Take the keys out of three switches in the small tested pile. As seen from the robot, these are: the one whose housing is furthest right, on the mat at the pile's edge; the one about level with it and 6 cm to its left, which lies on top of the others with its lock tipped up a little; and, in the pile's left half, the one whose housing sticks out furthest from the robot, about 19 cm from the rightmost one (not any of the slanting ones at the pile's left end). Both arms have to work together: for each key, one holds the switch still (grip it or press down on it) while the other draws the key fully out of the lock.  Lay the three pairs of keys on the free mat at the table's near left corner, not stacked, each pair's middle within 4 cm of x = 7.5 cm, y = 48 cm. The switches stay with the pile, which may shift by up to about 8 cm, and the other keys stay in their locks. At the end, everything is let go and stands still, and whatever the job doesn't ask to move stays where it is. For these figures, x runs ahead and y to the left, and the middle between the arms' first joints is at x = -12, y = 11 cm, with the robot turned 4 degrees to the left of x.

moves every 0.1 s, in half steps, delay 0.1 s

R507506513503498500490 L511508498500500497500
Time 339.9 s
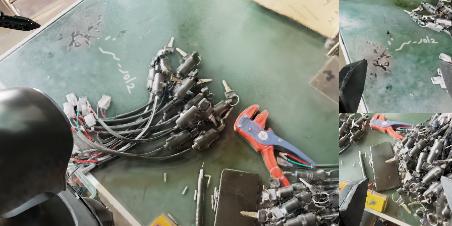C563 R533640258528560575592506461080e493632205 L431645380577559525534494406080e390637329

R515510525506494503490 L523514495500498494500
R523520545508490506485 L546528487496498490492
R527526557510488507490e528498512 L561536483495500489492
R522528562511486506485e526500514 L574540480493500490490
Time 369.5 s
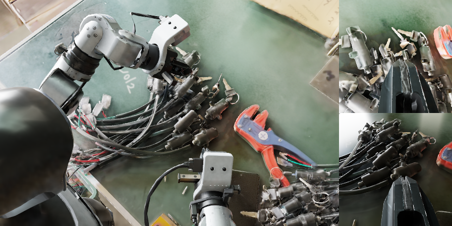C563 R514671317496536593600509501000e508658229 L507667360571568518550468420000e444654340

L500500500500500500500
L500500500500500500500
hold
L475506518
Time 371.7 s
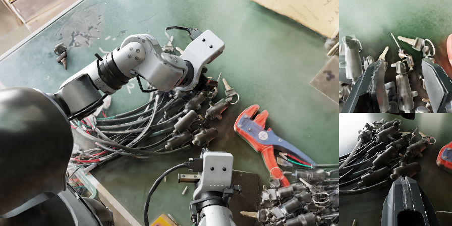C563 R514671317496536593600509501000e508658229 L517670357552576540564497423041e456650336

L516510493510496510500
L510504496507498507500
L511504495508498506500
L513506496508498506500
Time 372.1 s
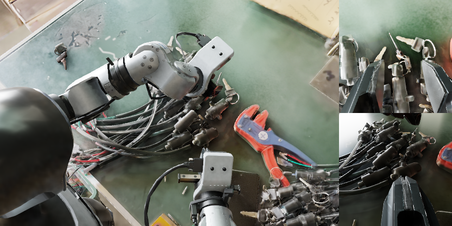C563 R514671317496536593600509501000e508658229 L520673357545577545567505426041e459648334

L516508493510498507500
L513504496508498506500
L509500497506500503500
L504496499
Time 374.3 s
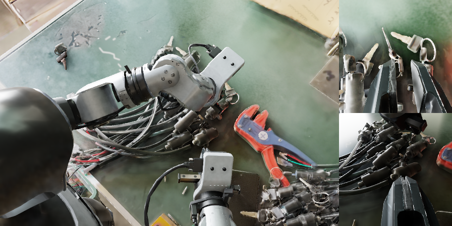C563 R514671317496536593600509501000e508658229 L523679355535580549573510432016e464646330

L496514501497494503500
L499514501497494503500
L499514501496492501500
L497514503497494503500
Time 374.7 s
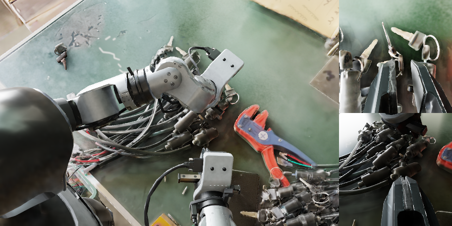C563 R514671317496536593600509501000e508658229 L522681355532582548575510434016e465646329

L497510503
L497508503499498501500
L499506501
L499506501
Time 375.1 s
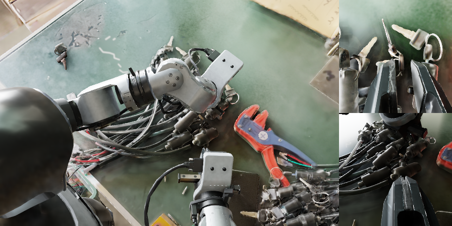C563 R514671317496536593600509501000e508658229 L522682355530582548576509436016e465646329

hold
hold
L499504501501498501495
L499506501501498501495
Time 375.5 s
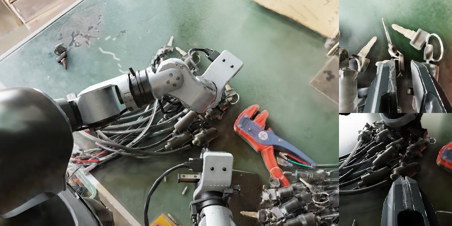C563 R514671317496536593600509501000e508658229 L522683355530583548576509436016e465646329

L499504501501500501485
L497504503500500500487
L494504505
L496504504
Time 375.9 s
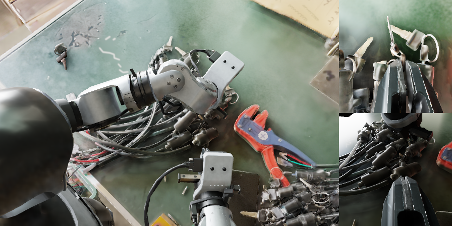C563 R514671317496536593600509501000e508658229 L523683355531582548576509436005e466646328

L496504504
L499494501
L501482499501502499496
L501464499507506493496
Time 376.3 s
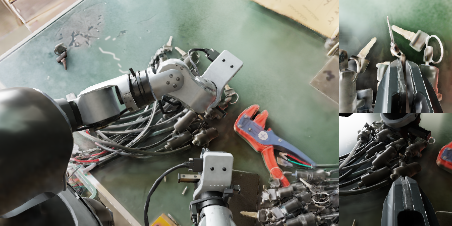C563 R514671317496536593600509501000e508658229 L522683356530582548577509436005e465646329

L504448499512510486496
L504438496513516479496
L503436494515520478496
L503442494513520479496
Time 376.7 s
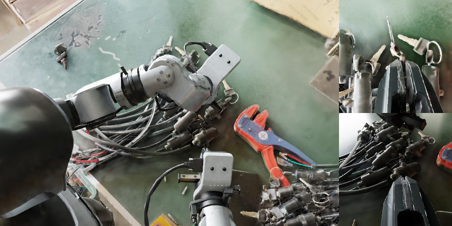C563 R514671317496536593600509501000e508658229 L521676357536576554573512433005e463648330

L504450493510518482496
L504470493503512489496
L504484493499506493496
L503494494
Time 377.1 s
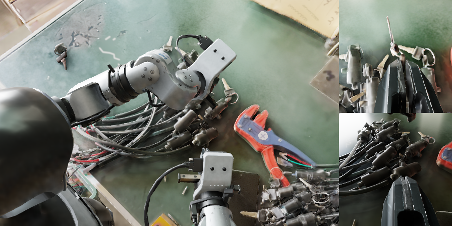C563 R514671317496536593600509501000e508658229 L521669357546569555568512428005e460650333

L504494496
L504496496
L504496496
L504496496
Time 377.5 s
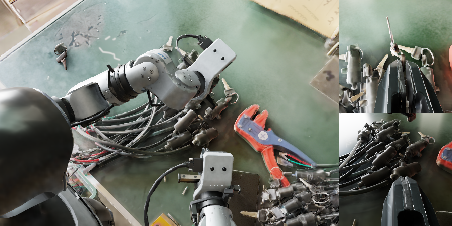C563 R514671317496536593600509501000e508658229 L521669357547569555568512428005e459650333

L503496497
L503496497
hold
hold
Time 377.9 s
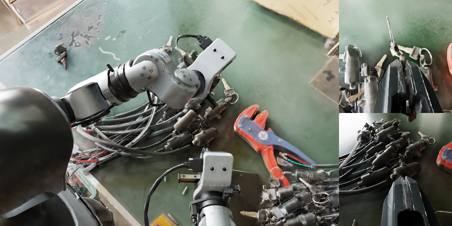C563 R514671317496536593600509501000e508658229 L521669356548569554568510427005e459650333

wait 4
L493500507496502496497
L485500514492504491497
L472498523485510484497
L462498530479512481496
L449496537475516474497
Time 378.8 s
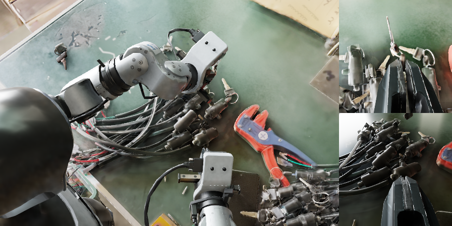C563 R514671317496536593600509501000e508658229 L518668360553569549566501425005e454651336

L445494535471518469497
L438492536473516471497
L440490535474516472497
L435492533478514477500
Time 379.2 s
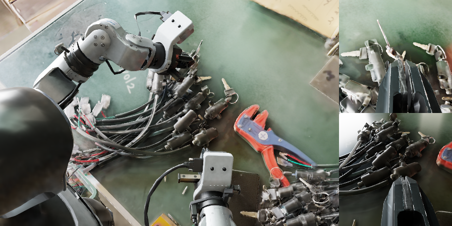C563 R514671317496536593600509501000e508658229 L508668367568566533558479422001e441653342

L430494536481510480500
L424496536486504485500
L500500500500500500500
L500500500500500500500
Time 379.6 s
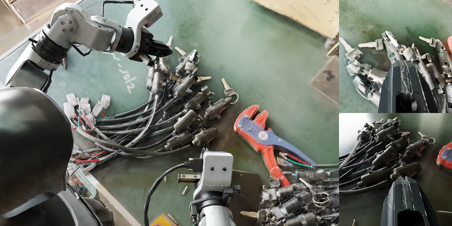C563 R514671317496536593600509501000e508658229 L497667372576561522551465422000e429652344

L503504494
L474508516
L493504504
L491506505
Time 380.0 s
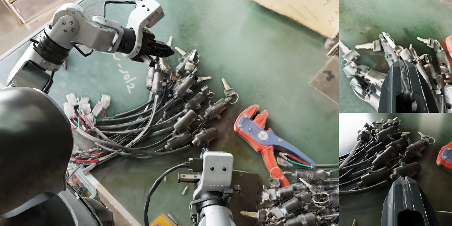C563 R514671317496536593600509501000e508658229 L499667371577561521550464421000e430652344

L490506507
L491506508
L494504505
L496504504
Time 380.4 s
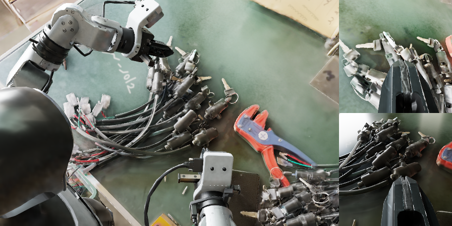C563 R514671317496536593600509501000e508658229 L498667371577561521550464421000e429652344

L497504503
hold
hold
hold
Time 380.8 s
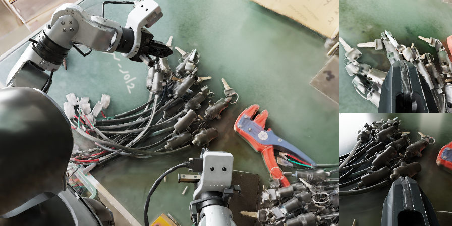C563 R514671317496536593600509501000e508658229 L498667371576561521550464421000e429652344

hold
L503500500501496504515
L507500502501492507515
L514500498502490511520
L520500492501490513510
L522504491501488518512
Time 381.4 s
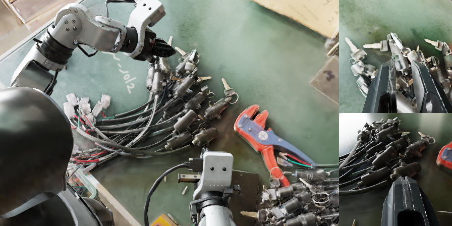C563 R514671317496536593600509501000e508658229 L498667373571564528558469424020e432652344

L522506491502486520508
L522506491502482523513
L523506492504480524509
L524508494504480524512
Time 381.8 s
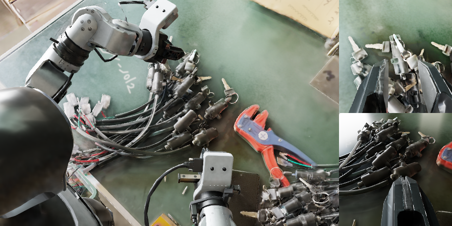C563 R514671317496536593600509501000e508658229 L501668373561571536567477429032e439651343

L523510495504480524508
L517508495504484521500
L516508496505486520500e546492482
L513508499505484520500e547490480
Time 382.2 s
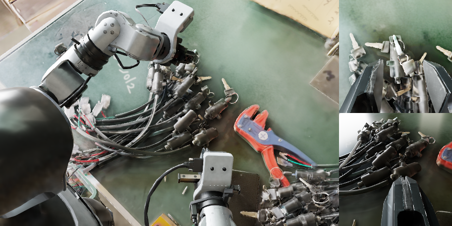C563 R514671317496536593600509501000e508658229 L505669372545578544578489439043e448649341

L513504502505486517500
L507500507507484516500
L508502503507486516500
L509502497505494511500
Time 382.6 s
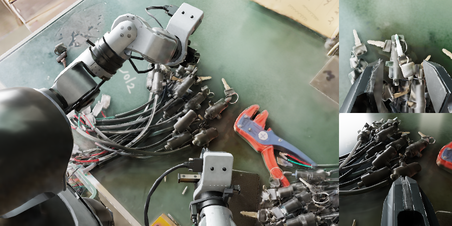C563 R514671317496536593600509501000e508658229 L507670372533581549584498446043e454647339

L506500497504498507500
L506496497
L507492499
L509490497506504500500
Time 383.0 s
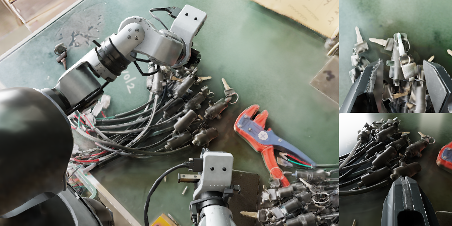C563 R514671317496536593600509501000e508658229 L507672373528582550586501449043e456646338

L509492495506504500500
L506494497
L504496499
hold
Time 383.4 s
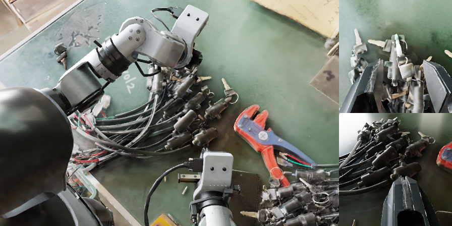C563 R514671317496536593600509501000e508658229 L507671372529581551585502448043e456646338

hold
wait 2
L501504501497492500491
L501510501493482501491
L503518503489472502489
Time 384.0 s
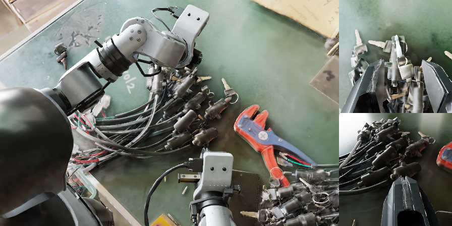C563 R514671317496536593600509501000e508658229 L508671372528581551586502450039e457645337

L500524506487466504494
L497526506489464502494
L494526503490468504500
L496522501491476503500
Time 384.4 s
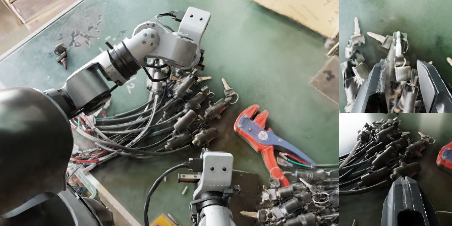C563 R514671317496536593600509501000e508658229 L508674372519584550593501464030e460644336

L496518501494482503500
L497518500496486501500
L499516499497490500500
L499512499497494500500
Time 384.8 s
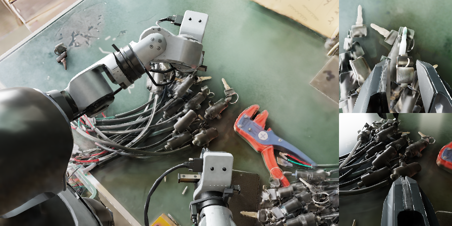C563 R514671317496536593600509501000e508658229 L508677373510587549597502476028e462643334

L499512499
L497512497
L497510497
L497508497
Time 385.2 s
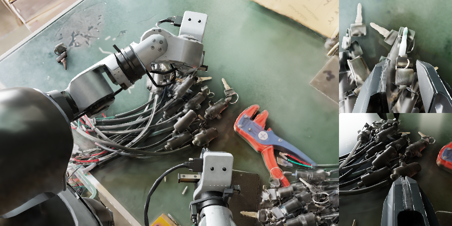C563 R514671317496536593600509501000e508658229 L508678373510587549598501478028e462643334

L497510497
L499508496
L497508497
L497508497
L500506497
L500504497
hold
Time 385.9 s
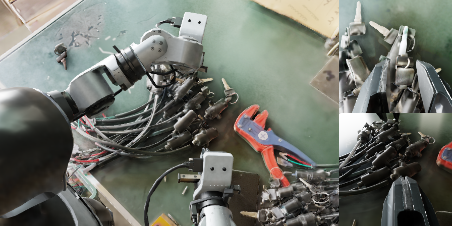C563 R514671317496536593600509501000e508658229 L508679372510587549598501478028e462643334

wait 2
L500500497
L502500496
L502498496500500500472
L502498496500500500472
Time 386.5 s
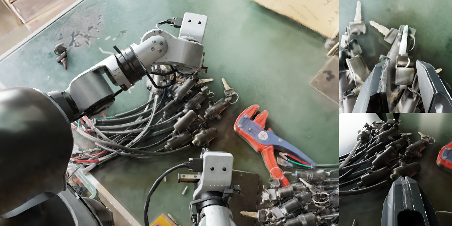C563 R514671317496536593600509501000e508658229 L508679372510587549598501478024e462643334

L499500499500498500481
L499500501500498500481
L500500500500500500481
L500490503501502499490
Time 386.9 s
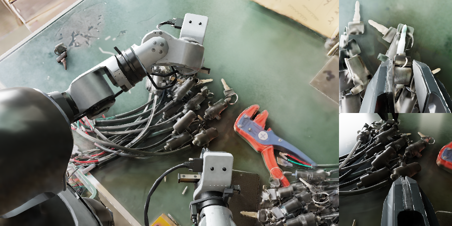C563 R514671317496536593600509501000e508658229 L508678372510587549598501478021e462643334

L498480504501506499490
L500470506507516496490
L501460507510526493490
L501456507514534489490
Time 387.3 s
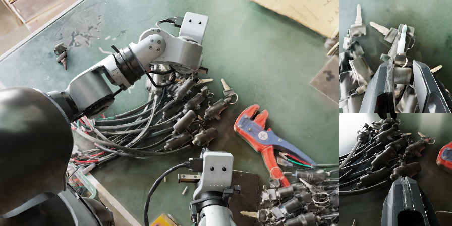C563 R514671317496536593600509501000e508658229 L507677372512586549596503472021e461644334

L503456506514538489490
L503462503514538489490
L504464502513538488490
L504472499512532489490
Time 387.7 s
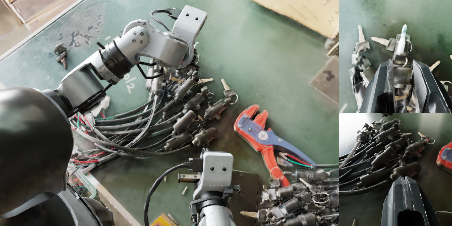C563 R514671317496536593600509501000e508658229 L506672373525582552588502453020e457646337

L504476499510528490490
L506482497506516495490
L506486500502508496490
L504490502
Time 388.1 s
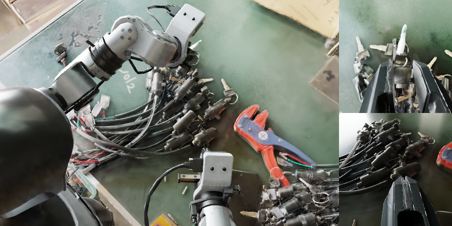C563 R514671317496536593600509501000e508658229 L506670373535578551581502442020e453647339

L504490502
L503488503
L503488503
L503490503
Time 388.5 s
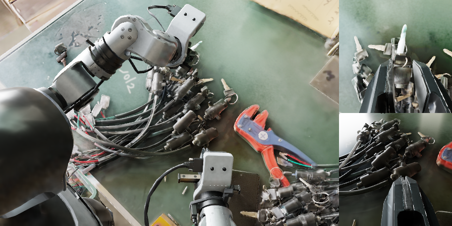C563 R514671317496536593600509501000e508658229 L507670373536579550580502440020e453647339

L501492501
L501496501
hold
hold
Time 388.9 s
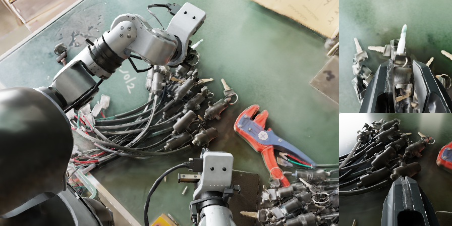C563 R514671317496536593600509501000e508658229 L507669373537578550580501440020e453647339

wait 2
L491500503503502497490
L483498505504504493490
L469498508505510487490
L460496507505514485490
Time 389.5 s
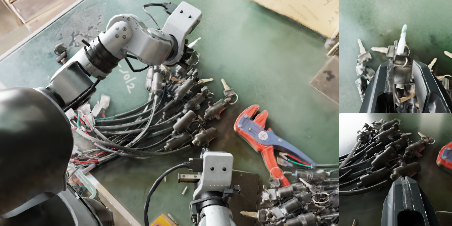C563 R514671317496536593600509501000e508658229 L505669374539576552580500440020e450648340

L446494510506518480490
L436494511508520479490
L453492506506516483490
L452490504505514485490
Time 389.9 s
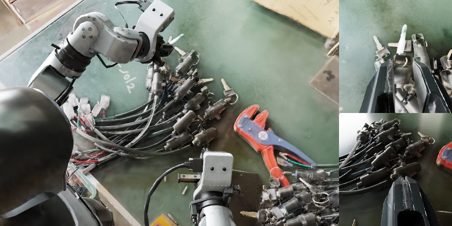C563 R514671317496536593600509501000e508658229 L495669377550570551574495433020e438654342

L442494505505512485490
L437498512505506490490
L440494512507504490490e424498495
L432496515506504492490e414490490
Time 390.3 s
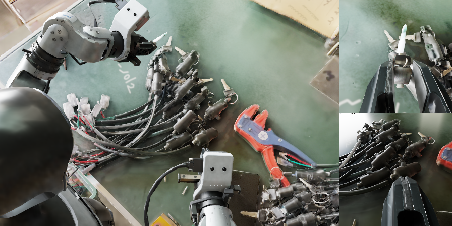C563 R514671317496536593600509501000e508658229 L486669377559565548568491428020e426656341

L436498516506500495490
L440492512503500492490
L432494515503498494490
L427496519504494499490
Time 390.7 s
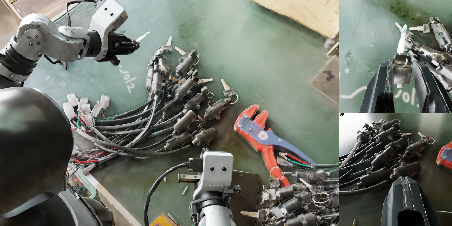C563 R514671317496536593600509501000e508658229 L475670378562563547566490426020e414655339

L429492518504494496490
L422494519503494497490e434480468
L429494520504492499490e441478473
L431488521506492497490
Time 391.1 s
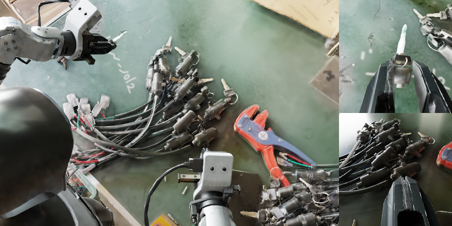C563 R514671317496536593600509501000e508658229 L462671380561563548568490427020e403653335

L426490518503492494490
L427492519504492499490
L424486519504492499490
L419490516503492500490
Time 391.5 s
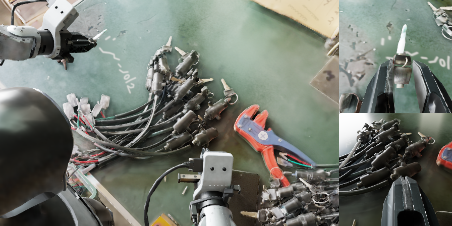C563 R514671317496536593600509501000e508658229 L452671381561562549569488428020e396651329

L422494516501490501490
L420490517501488499490
L413494513497486497490
L409498511496486501490
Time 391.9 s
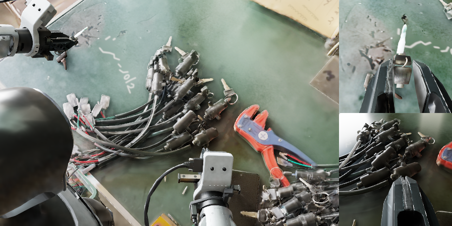C563 R514671317496536593600509501000e508658229 L440671381560563549571486431020e390649324

L409498511496486501490
L405504510491486503490
L409506509491486503490
L437524509491490505490
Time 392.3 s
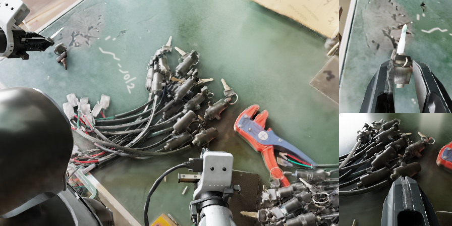C563 R514671317496536593600509501000e508658229 L427672381558565549575482436020e387646320

L466534507496494507490
L480544505494496511490
L482538501493496510490
L482534501494496508490
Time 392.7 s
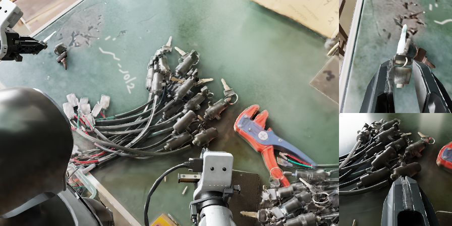C563 R514671317496536593600509501000e508658229 L423677382557567547576480438020e386646319

L482528501498496507490
L483526502500496506490
L482524501500496506490
L482516501500496506490
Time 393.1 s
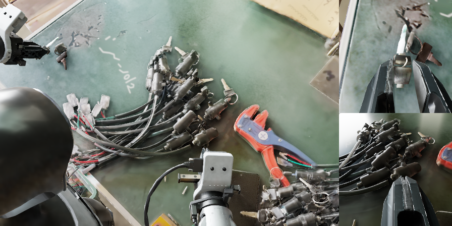C563 R514671317496536593600509501000e508658229 L423681382556568546576480438020e386647319

L480516499500496506490
L480518502500496506490
L480516502500496506490
L480514502498496507490
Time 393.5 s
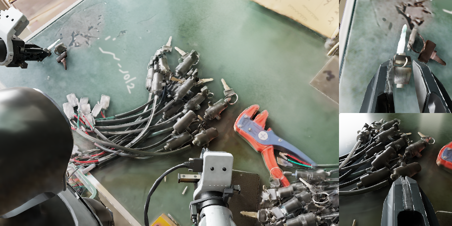C563 R514671317496536593600509501000e508658229 L424683382556568547576481437020e387648319

L480512499497496506490
L480510499498496504490
L480506499500496506490
L480506499500496506490
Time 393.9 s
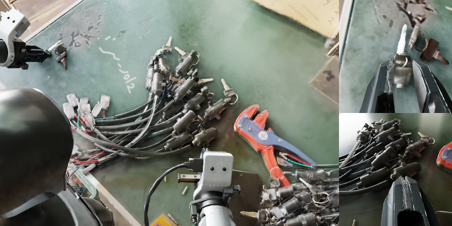C563 R514671317496536593600509501000e508658229 L424684382556569546575480437020e387648319

L480506499500496506490
L479506501500496506490
L484502501498496504490
L487502501
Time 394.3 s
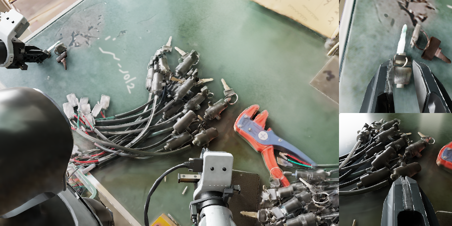C563 R514671317496536593600509501000e508658229 L423685382556569547576481437020e387648318

L492502500
L494502500
hold
hold
